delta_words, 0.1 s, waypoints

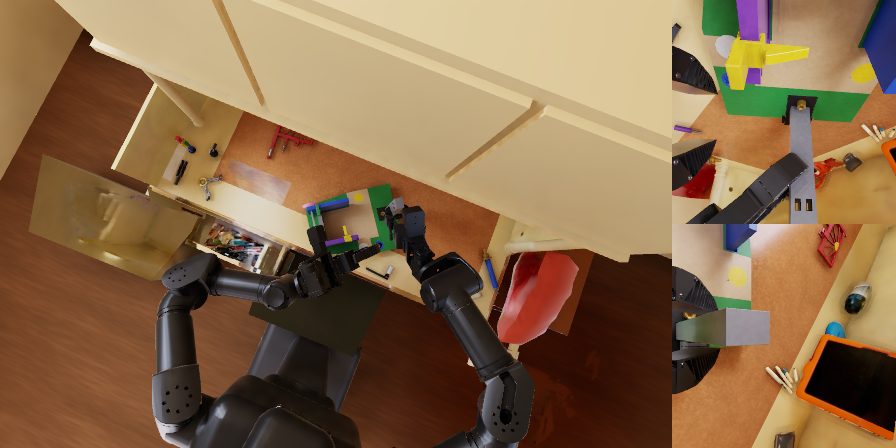R 186 996 158, -16 71 69, 97 0 22, 31. L 112 1005 39, 73 59 33, 57 -80 18, 42. Camera 1126, 0 99 12, 100 0 0

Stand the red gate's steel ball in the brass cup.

R up 7 near 6 tipaway 0 open 1 L left 8 up 5 near 7 tipnear 1 cw 1 tipright 1 close 16
